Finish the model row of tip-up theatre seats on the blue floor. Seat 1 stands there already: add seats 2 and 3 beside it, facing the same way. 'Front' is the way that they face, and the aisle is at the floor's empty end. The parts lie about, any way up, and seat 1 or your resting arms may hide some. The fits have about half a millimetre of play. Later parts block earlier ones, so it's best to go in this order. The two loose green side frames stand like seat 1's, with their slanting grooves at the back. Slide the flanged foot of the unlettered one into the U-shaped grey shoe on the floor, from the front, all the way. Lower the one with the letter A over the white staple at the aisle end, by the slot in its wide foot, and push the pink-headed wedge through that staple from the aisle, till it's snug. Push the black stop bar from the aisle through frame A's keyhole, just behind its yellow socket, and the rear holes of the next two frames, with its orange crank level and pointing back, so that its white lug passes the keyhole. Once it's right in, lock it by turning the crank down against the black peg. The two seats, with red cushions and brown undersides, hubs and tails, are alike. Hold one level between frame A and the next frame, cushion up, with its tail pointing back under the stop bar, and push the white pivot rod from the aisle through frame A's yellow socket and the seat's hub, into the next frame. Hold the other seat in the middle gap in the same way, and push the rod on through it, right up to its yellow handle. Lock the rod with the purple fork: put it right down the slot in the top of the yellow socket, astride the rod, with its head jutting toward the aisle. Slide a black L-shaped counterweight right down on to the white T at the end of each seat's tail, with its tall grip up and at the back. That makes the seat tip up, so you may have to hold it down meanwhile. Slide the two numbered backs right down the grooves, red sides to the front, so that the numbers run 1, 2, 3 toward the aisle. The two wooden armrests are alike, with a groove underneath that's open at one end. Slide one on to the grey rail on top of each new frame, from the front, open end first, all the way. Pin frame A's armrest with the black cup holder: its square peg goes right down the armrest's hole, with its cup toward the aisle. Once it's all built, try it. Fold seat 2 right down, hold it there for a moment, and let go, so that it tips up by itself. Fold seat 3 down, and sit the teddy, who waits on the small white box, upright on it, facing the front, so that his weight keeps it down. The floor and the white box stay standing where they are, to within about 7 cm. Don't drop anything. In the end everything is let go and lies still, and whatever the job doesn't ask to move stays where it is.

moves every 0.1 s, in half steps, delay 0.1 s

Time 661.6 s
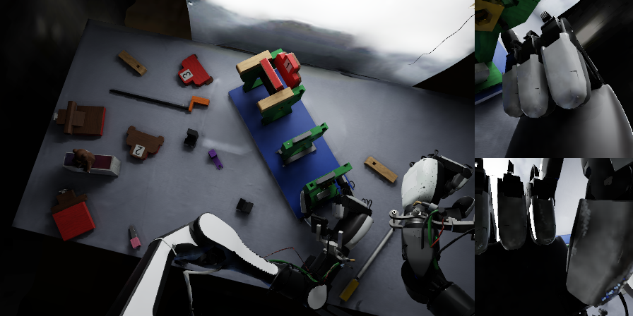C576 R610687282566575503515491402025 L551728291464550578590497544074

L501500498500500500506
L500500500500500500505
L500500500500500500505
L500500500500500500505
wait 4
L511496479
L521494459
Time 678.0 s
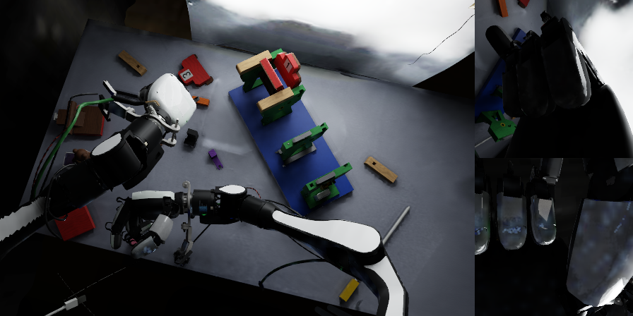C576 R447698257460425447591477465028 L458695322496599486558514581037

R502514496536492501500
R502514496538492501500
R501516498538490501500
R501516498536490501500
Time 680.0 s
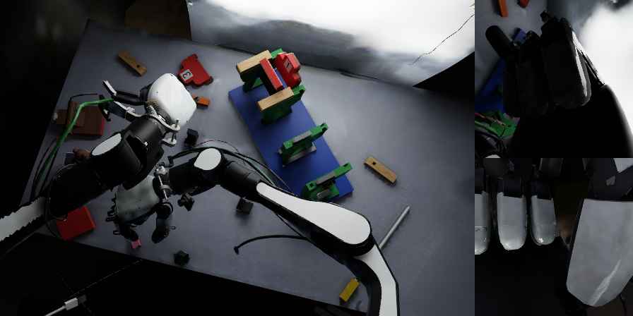C576 R451720264495541409600509498028 L458695322496599486558514581037

R492520512536484501500
R494522512534484500500
R494522512533484501500
R491522513533484501500
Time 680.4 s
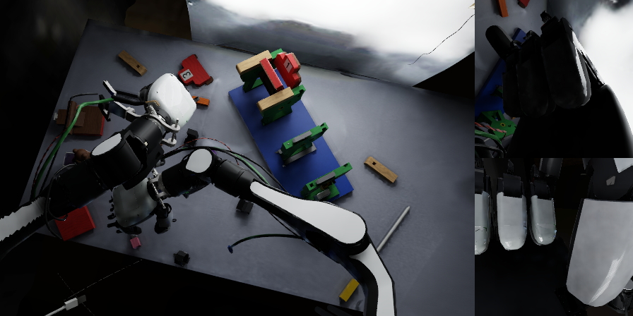C576 R451725268504563423599507511028 L458695322496599486558514581037

R493520514531484500500
R493516510527486500500
R492512507521488499500
R493506501511494501500
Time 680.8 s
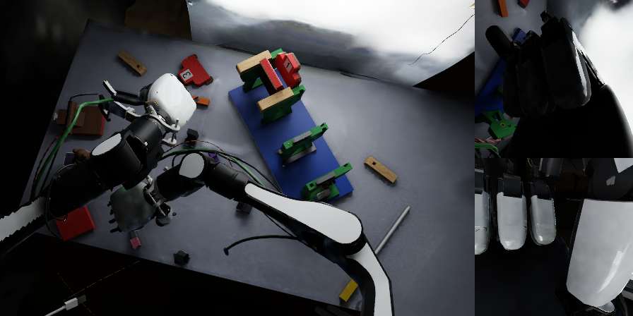C576 R450729272511578438597503522028 L458695322496599486558514581037

R493506501509494500500
R495510504512494499500
R495512504513492500500
R495510502513492500500
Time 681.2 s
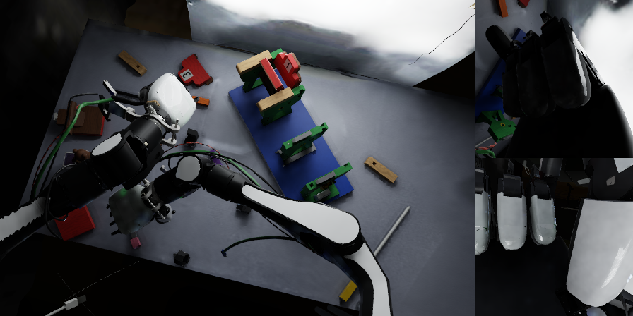C576 R450731273514583446596501527028 L458695322496599486558514581037

R495510502513494500500
R494506499506496501500
R497502494
R498502495
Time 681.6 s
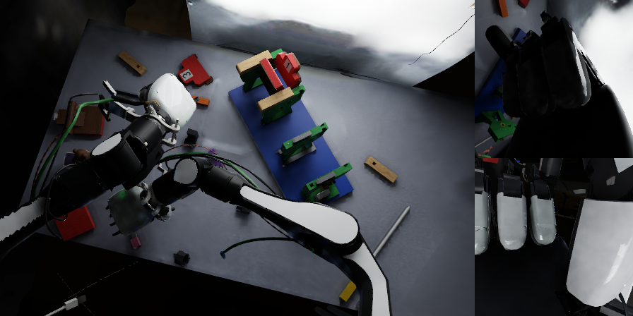C576 R450732275515587453595499530028 L458695322496599486558514581037

R498502495
R498502495
R497502496
hold
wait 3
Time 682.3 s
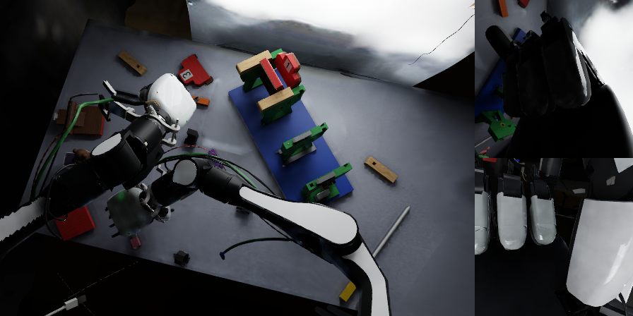C576 R449732274516587453595499530028 L458695322496599486558514581037

hold
R481508476
R463516454
R465514455
R464510452
R467510463500496500500
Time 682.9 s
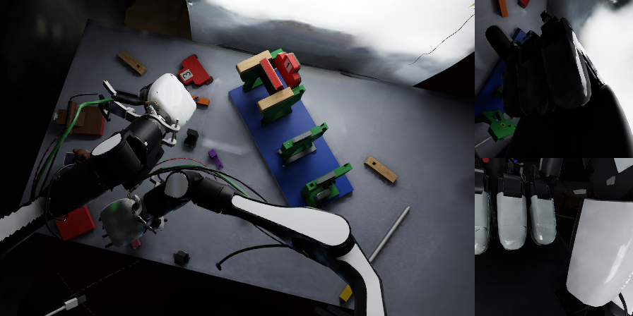C576 R445735267516586452595499530028 L458695322496599486558514581037

R469512468
R474510471
R486516484
R494518495
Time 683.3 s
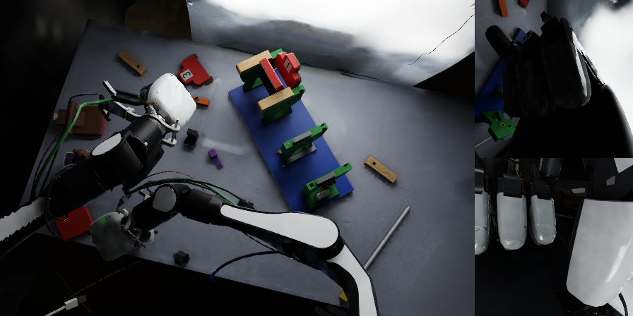C576 R439737261517586452595500532028 L458695322496599486558514581037

R497518501
R499516502
R497516501
R498514499
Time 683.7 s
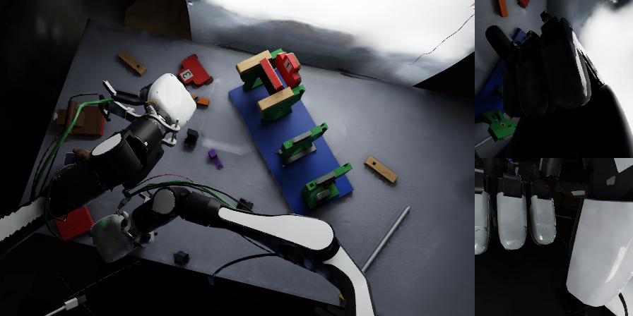C576 R439740261517587453595499532028 L458695322496599486558514581037

R498512499500500500496
R500510500
R499508497500500500471
R501508498500502500473
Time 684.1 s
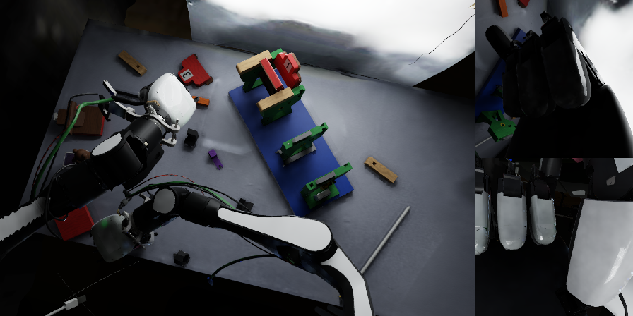C576 R438742261516586452595500532022 L458695322496599486558514581037

R502504501500502500486
R502504501501500498488
R502504501501500498488
R502504501500500500488
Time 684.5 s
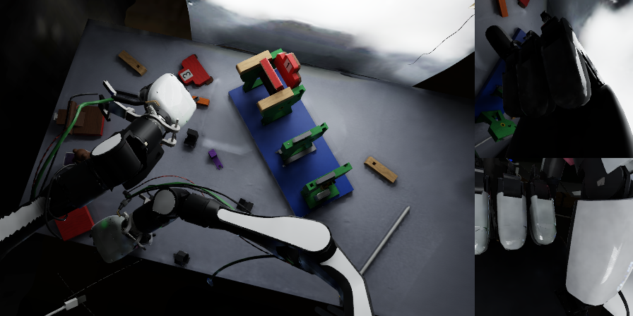C576 R438742261516586452595500532015 L458695322496599486558514581037

R502504501
R502504501
hold
hold
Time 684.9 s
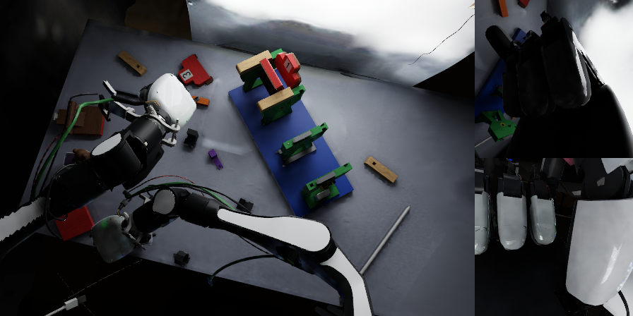C576 R438742261516586452595500532015 L458695322496599486558514581037

R502476501 L530500495491508491500
R504450505 L560500488480514483500
R502452505 L552498495486510484500
R520448510494508508490 L551494497486512484500
R543446509484518510490 L557494494481516481500
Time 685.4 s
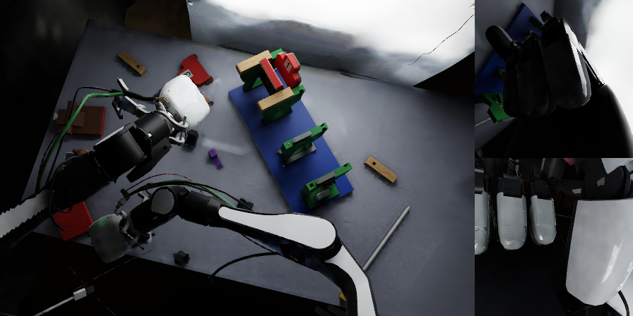C576 R439737261516586451595500531015 L467695319502597475565517574037

R545462510486514506490 L547492497485508485500
R552468518487516507490 L548488498485510485500
R561464513481522510490 L557488489481516481500
R550472508483516507490 L543490495486510484500
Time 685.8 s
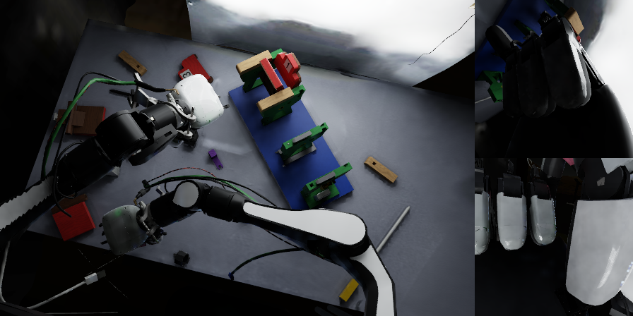C576 R447730261505580440598508519015 L476694316509592462574519565037

R556474513485518508490 L545488496485510485500
R562466510479522510490 L552484491480514483500
R554470505483516507490 L543486495485510485500
R558472510486518506490 L543484495485512485500
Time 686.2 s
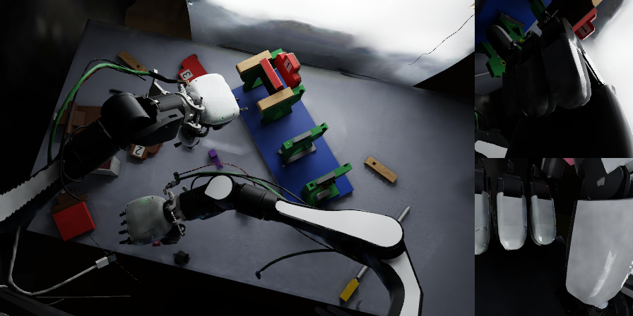C576 R457725262493571430599515505015 L486692314516585450581518556037

R563464505481524510490 L550482490481516481500
R551468502485516508490 L541484494485510485500
R559470508486518506490 L542484493485510485500
R562462507479524510490 L549480487481516481500
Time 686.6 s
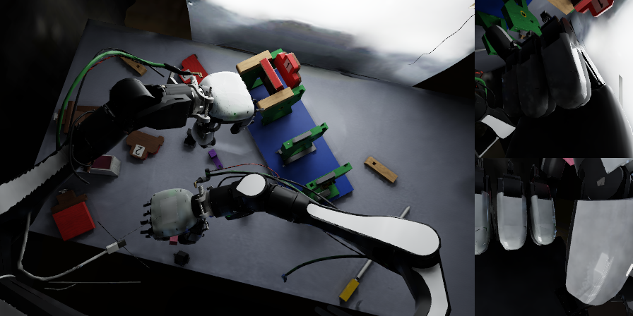C576 R467721263480563425598520491015 L494689311519577439588514546037

R551468502485518508490 L540484492484510487500
R556470504486518506490 L540484492484510487500
R560460502479524510490 L550480486481516481500
R549466501485518508490 L539484491485512485500
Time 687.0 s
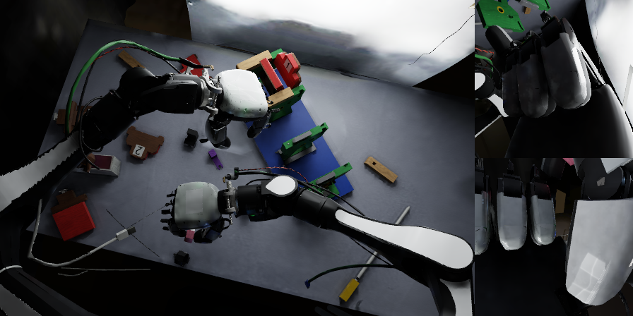C576 R476716263466551421594523474015 L503685308522566428593508536037

R555470506487520507490 L541484490484512487500
R559462504482526509490 L551478484480516483500
R546470499486518506490 L540486489486510488500
R550472503487520507490 L540486487485512485500
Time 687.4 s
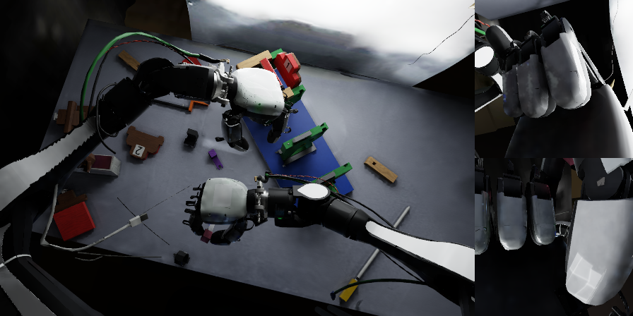C576 R487710263452540422588523458015 L512681305521554419597501526036

R555462503481526510490 L550478481480516478500
R564458502476528512490 L537486490484510487500
R566462507478530511490 L515498497495504497500
R563464508478532511490 L503502504
